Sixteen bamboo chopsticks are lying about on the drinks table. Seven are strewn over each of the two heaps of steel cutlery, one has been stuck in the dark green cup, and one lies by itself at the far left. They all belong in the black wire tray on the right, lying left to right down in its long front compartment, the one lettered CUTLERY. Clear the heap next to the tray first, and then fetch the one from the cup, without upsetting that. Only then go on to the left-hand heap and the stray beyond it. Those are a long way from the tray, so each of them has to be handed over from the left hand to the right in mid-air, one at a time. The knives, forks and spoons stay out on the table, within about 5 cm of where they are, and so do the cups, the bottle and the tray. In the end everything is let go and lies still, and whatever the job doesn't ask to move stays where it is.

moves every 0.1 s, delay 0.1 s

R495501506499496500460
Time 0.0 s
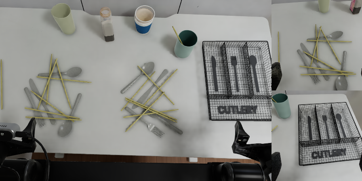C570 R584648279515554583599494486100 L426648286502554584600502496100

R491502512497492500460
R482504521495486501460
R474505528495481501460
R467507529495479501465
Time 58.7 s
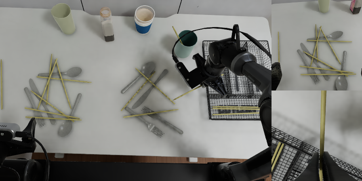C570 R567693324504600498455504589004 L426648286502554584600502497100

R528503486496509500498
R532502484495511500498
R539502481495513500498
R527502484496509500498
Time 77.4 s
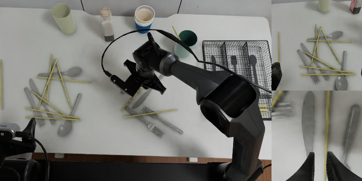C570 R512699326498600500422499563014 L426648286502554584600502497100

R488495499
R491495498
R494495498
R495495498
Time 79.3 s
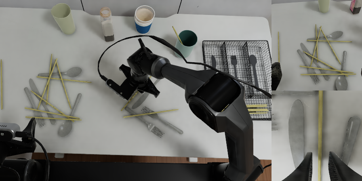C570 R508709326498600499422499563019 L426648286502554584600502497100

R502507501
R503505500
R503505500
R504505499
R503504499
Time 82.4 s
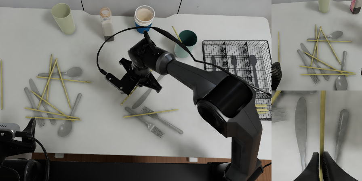C570 R509697326497600500422498563004 L426648286502554584600502497100

R537500492499507499498
R544501493499510499498
R545501495500512500498
R531502496500510500498
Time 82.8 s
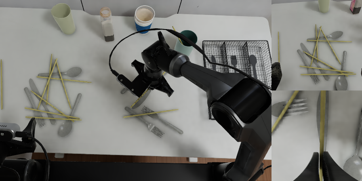C570 R520696323499600498427500568004 L426648286502554584600502497100

R531502495500510500498
R535501494500512500498
R542501492499514500498
R533502495499511500498
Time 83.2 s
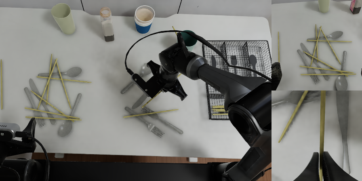C570 R531695320499600498434501575004 L426648286502554584600502497100

R532502494500511499498
R535502493500512499498
R542501491499514499498
R534502494499510499498
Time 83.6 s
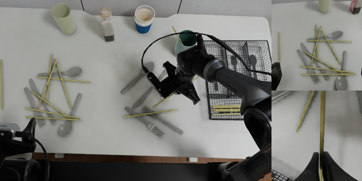C570 R543694318499600497444502583004 L426648286502554584600502497100

R534502494499510499498
R537502493500511499498
R543502491499513499498
R533502493499509499498
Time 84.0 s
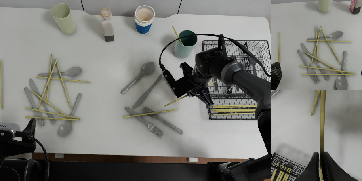C570 R554694316499600496456503590004 L426648286502554584600502497100

R533502493499509499498
R537502492499510499498
R543502490499512499498
R533502492499508499498
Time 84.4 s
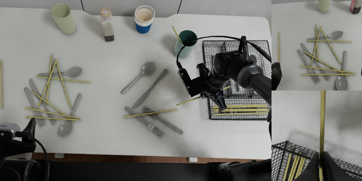C570 R566693314499600495467504594004 L426648286502554584600502497100

R533502491499508499498
R537502490499509499498
R544502488498512499498
R533503490498509499498
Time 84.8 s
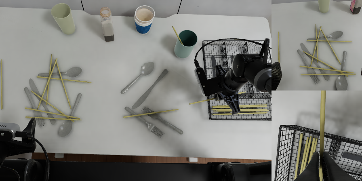C570 R577693311498600495479504598004 L426648286502554584600502497100

R533504489498508499498
R536506487497509499498
R543507486497511499498
R532506488497508499498
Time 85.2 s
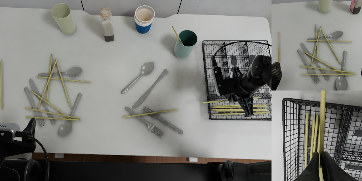C570 R589693309497600495491505599004 L426648286502554584600502497100

R529516488497505499498
R529526488497503499498
R531533487498503499498
R521541489
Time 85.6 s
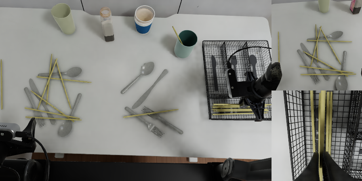C570 R599696306497600494499506600004 L426648286502554584600502497100

R511546491
R504540492
R502525493
R501513494
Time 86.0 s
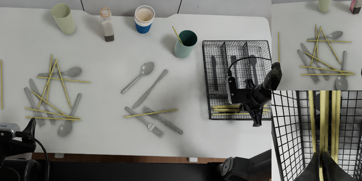C570 R602708305497600495501505600004 L426648286502554584600502497100

R501508494
R501507493
R501507493
R501507493
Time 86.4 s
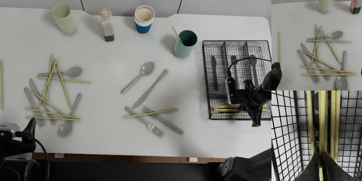C570 R603709305498600495501505600004 L426648286502554584600502497100

R500505494498499500514
R500503496499499500512
R500487499499500500507
R500472502
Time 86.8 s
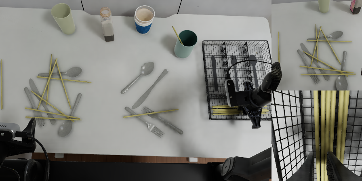C570 R603710303498600493500507600015 L426648286502554584600502497100

R489457503
R478449506501499500500
R465461505502498501500
R458476503502498501500
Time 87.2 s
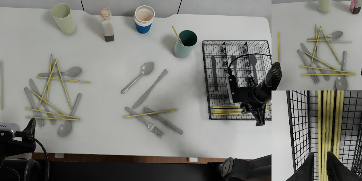C570 R599699304498600492497508600015 L426648286502554584600502497100

R454486502503499502500
R451493500502499503500
R451496498502499503500
R451498499502499503500
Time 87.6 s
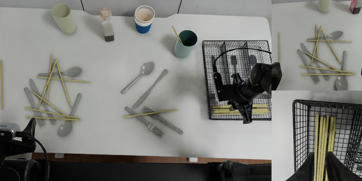C570 R586695305498600494493506600015 L426648286502554584600502497100

R466497500502501502500
R466498502503501502500
R462498502503500502500
R454499501503499503500
